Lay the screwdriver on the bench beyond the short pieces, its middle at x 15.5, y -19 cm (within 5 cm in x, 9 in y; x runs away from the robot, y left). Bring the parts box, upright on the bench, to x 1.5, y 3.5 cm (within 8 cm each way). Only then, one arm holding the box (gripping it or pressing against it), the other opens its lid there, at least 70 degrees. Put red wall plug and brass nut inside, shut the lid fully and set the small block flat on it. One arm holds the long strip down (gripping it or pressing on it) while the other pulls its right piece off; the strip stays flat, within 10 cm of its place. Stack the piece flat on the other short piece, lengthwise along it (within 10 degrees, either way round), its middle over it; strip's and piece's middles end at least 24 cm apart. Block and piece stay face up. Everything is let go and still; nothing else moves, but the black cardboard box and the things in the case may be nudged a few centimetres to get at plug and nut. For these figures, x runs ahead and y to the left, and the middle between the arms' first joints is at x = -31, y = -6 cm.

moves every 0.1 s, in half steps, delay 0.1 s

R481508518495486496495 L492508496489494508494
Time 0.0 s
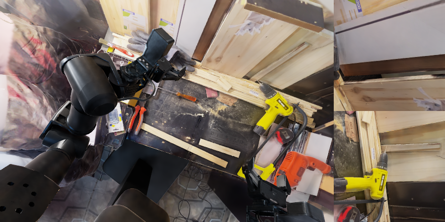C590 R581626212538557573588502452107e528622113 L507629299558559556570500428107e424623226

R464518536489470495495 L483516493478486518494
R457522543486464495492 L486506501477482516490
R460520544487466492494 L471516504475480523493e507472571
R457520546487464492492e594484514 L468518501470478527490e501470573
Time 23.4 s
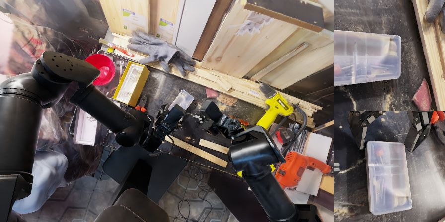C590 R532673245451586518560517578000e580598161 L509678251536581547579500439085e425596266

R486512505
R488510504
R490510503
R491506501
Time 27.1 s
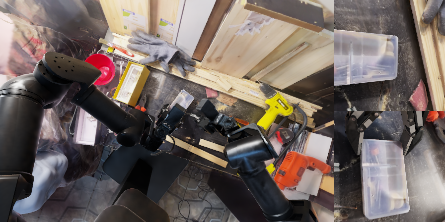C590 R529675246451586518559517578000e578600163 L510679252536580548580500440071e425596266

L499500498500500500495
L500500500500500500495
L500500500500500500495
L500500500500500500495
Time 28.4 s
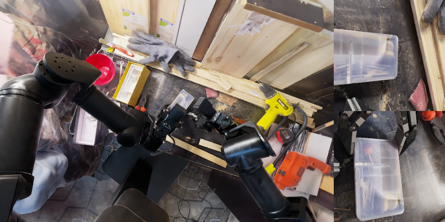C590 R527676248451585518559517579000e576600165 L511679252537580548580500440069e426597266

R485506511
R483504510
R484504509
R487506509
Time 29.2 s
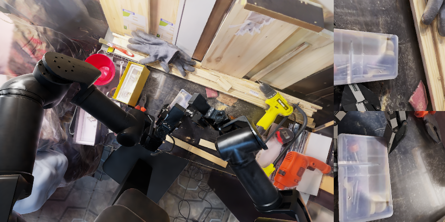C590 R523677251451585518559517579000e573601169 L510679252536580548580500440069e425596266

R493494500
R494492502
R494488502
R492486503
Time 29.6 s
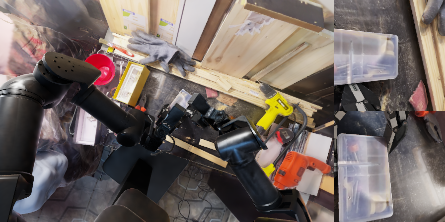C590 R523677251452586518559517579000e573601169 L510679252536580548580500440069e425596266

R491482504
R489480505
R490480507
R489476513
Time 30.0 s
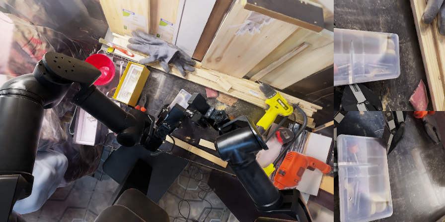C590 R522676251452586518559517579000e573601169 L510679252536580548580500440069e425596266

R490472520
R492470523
R493470525
R491468526
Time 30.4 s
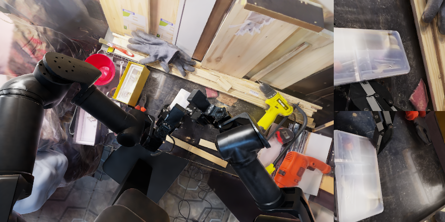C590 R521672254451585518559518579000e573600172 L511679252537580548580500440070e426597266

R491468526
R488470528 L498500501500500500508
R487470529
R484474529
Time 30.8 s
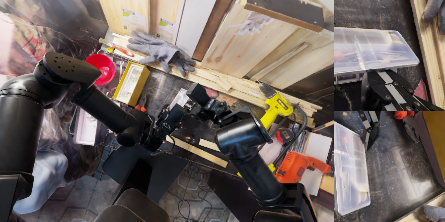C590 R519667258451585518559517579000e571598176 L510679252537580548580500440072e426597266

R485478528 L500500500500500500508
R484482526
R483484527
R480488524
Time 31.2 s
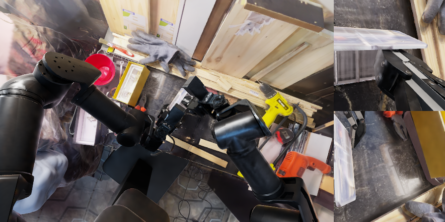C590 R516664263451585518559517579000e568596180 L510679252537580548580500440073e425596266

R481490521
R481494518 L500500500500500500517
R482496516 L500500500500500500517
R491498509e495488514 L500500500500500500512
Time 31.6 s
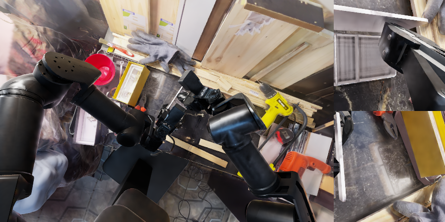C590 R512663267451585518559518579000e565596184 L510679252537580548580499440082e425596266

R494498509e499488513
R497500510
R491500509
R490502507
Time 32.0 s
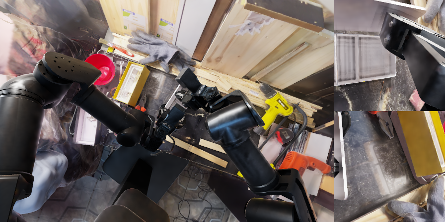C590 R511663269451585518559517579000e564595186 L510679252537580548580499440090e425596266

R491502509
R491502509
R494500505
hold
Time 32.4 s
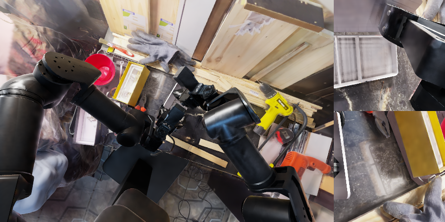C590 R509663270450585518559517579000e562595187 L510679252537580548580499440090e425596266

hold
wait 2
R516492491 L488480484
R530486483 L475458466
R542484480 L468450456
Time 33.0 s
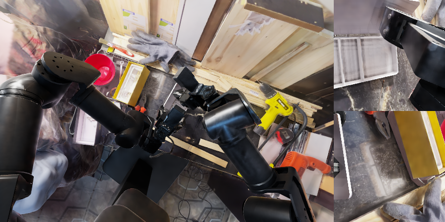C590 R510662269450585518558517579000e563594187 L509676250537580548580500440090e424596266

R528488487 L480472472
R536488489500506500514 L472476481495508504490
R548482485502512499507 L453466482495516506490
R543488488502512499500 L463472490496510505493
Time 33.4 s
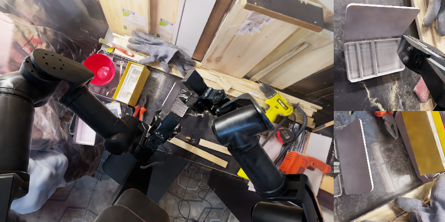C590 R517660266451585520561517578005e569594183 L503668244537581545577500436085e419593267

R539494496502520499506 L460482502494516509482
R547494501505532496508 L446484507491528511483e430440506
R552494504506536498515 L438482517492530513474e422430502
R545498504504536499511 L441482518492530513482
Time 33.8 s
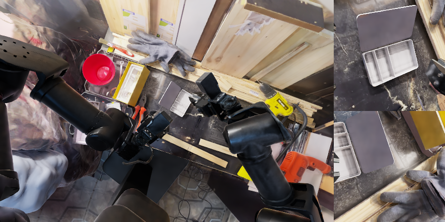C590 R527658266459586531574512566014e572597177 L493665242538586533565501424063e408582268

R542500507504538499516 L448482520495530514479
R539498506504536499511 L447486519494528516486
R536498506504536499516e485526479 L452488515494528516485
R536498506506536501511e483524480 L453490517496530515491
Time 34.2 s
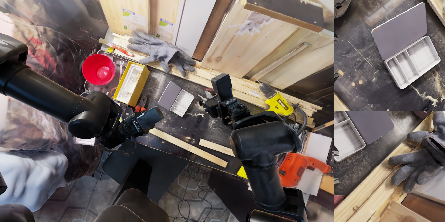C590 R537657268472585544590507544033e569603171 L481663244533592518545501411039e398571268

R542498507506536498516 L456492514497530517490
R539498506504536499511 L460492516498528518493
R533498508506536501516 L463494514497528517493
R539500509507536500511 L462496515498528518500
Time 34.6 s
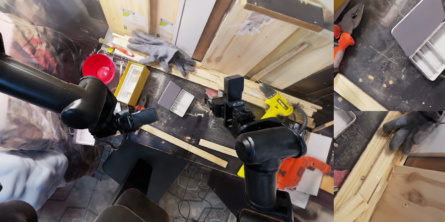C590 R547657270488584553598503518051e563609168 L471662244524597507523502403027e395565268

R536500506506536501516e476518490 L462496515500530520495
R538500505504536499511e481514494 L465496513498530518500
R546502509505536496516 L467498512500528517500
R534502510504532499511 L468500511499524516500
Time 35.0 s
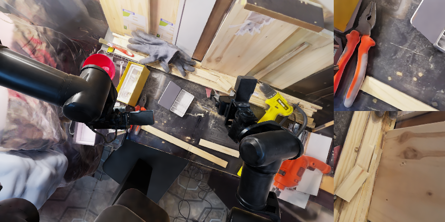C590 R556656272505581558600500491070e558613167 L462662246510599502500502400022e397563269

R519504506504522502506 L480500507498518511500
R511506512502512503505e514494502 L489508505500510507500
R511510515501506502500e529484506 L492514503501506504500e503514500
R522508514 L491516501e500514497
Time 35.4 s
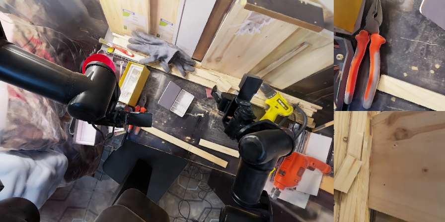C590 R559657275512580559597502478080e554614168 L458662247503600500488501401022e400563271

R513504511499504498500 L494514499498502501500
R507504510 L496512501500502503500
R505504511e522486506 L493510500500502503500
R507504513502502499500e528484505 L493510500500504503500
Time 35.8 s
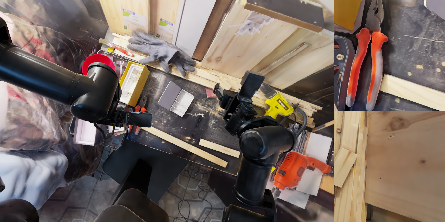C590 R561658277514580558597501476082e556612169 L457665247502600500486500401022e400565271

R519504509499504496500 L493510500
R509502506 L494508499
R502500503 L497504500
hold
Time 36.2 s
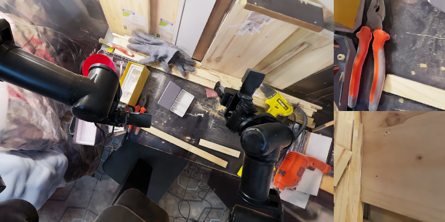C590 R563659279516580558597500474082e559610170 L456666247501600500484500401022e400566271

Re509496499
Re509496499
R508500497
R503500498
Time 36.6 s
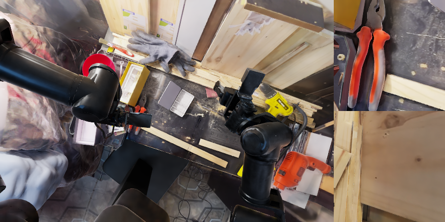C590 R563658279516580558597500474082e560610170 L456666247501600500484500401022e401566271

hold
hold
hold
hold
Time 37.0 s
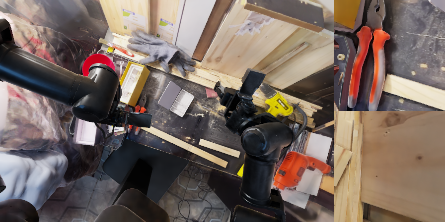C590 R563659279516580558597500474082e560610170 L456666247501600500484500401021e401566271

hold
L500506500
L502512499
L502510499
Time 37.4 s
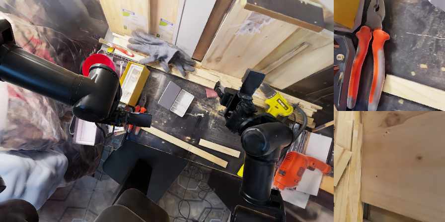C590 R563659279516580558597500474082e560610170 L456667247501600500484500401021e401566271

L500510500
L501512502
L502510499
L500508500
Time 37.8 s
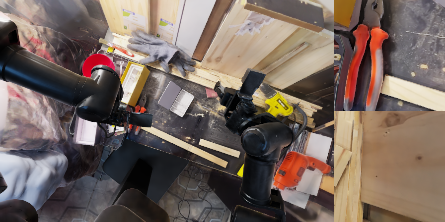C590 R563659279516580558597500474082e560610170 L456669247501600500484500401021e402567271

L500508500
L494506499
L490502503
L488500501
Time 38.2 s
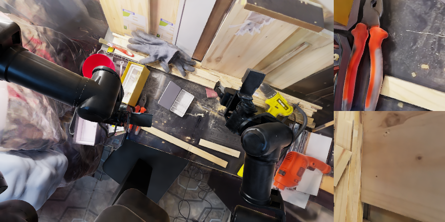C590 R563659279516580558597500474082e560610170 L456671247500600500484500401021e402568271

L490500500
L497506500
L502510499
L502510499
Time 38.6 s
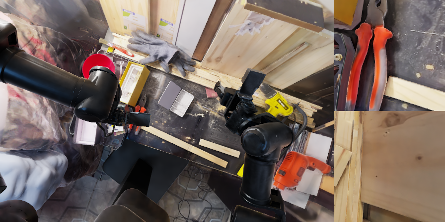C590 R563659279516580558597500474082e560610170 L455672247501600500484500401021e401567271

L500512500
L498514501
L499510498
L500508500
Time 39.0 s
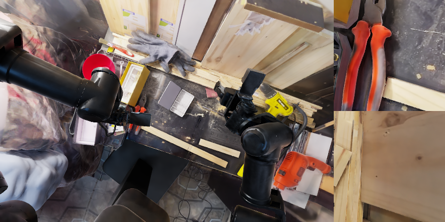C590 R563659279516580558597500474082e560610170 L455674247501600500484500401021e402569271

L500512500
L498510501
L499510498
L500512500
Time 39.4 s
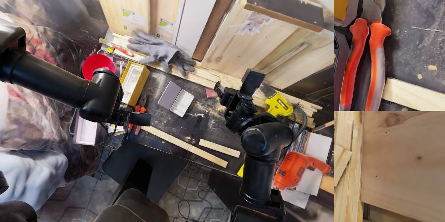C590 R563659279516580558597500474082e560610170 L455676247501600500484500401021e402569271

L500510500
L500506500
L500506500
L498508501
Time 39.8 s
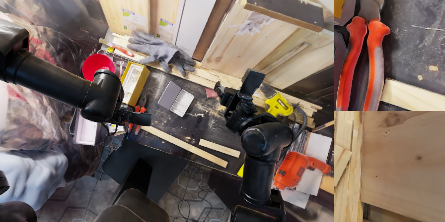C590 R563659279516580558597500474082e560610170 L455678247501600500484500401021e403570271

L498508501
L500504500
L499500498
L500498500498502501479
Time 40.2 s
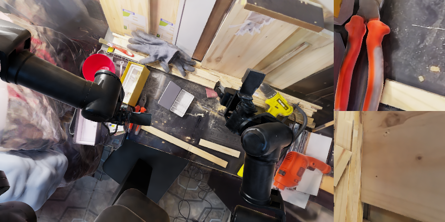C590 R563659279516580558597500474082e560610170 L455679247501600500484500401021e403571271

L500498500498502501479
L502500503502500499490
L501500502500500500491
L499500498498500501491
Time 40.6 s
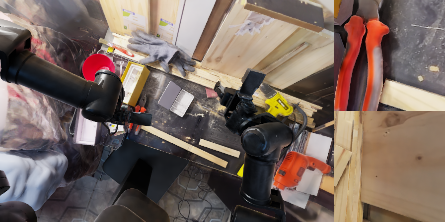C590 R563659279516580558597500474082e560610170 L455679247500600500484500401010e404571271

L498500501501500502491
hold
hold
hold
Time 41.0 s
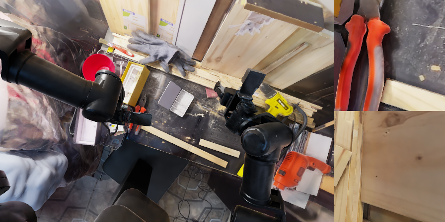C590 R563659279516580558597500474082e560610170 L455679247500600500484500401010e403570271

hold
L500454500
L503408500
L534408510503490490491
L557430518506480484491
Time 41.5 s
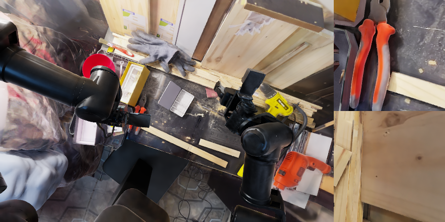C590 R563659279516580558597500474082e560610170 L455668246499600499486499401010e401567271

L567462518504476482491
L569486517503474480491
L568498515503472483491
L565500512501472484491
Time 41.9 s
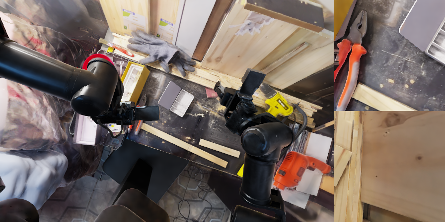C590 R563659279516580558597500474082e560610170 L468661250512599502504502400010e401565271

L565500512503474483491
L563500512504472485491
L564500510502472486491
L564502513501472487491e520530500
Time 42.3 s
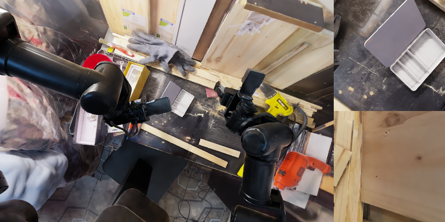C590 R563659279516580558597500474082e560610170 L482660253523597508525502403010e404568272

L562502514502470489491e523534501
L563506512502468489491
L564508513501470492491
L561508516501468494491
